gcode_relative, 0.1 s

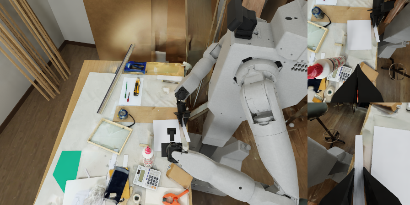R 236 69 14, -29 64 -71, 91 42 1, 22. L 297 332 209, 12 -47 -88, -97 -24 -1, 0. Camera 293 750 1195, 12 -57 -82, -98 -22 0

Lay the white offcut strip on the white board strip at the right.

T1 G91 G1 X-0.6 Y-1.0 Z7.5 A-0.3 B0.1 C-0.1 S16.0
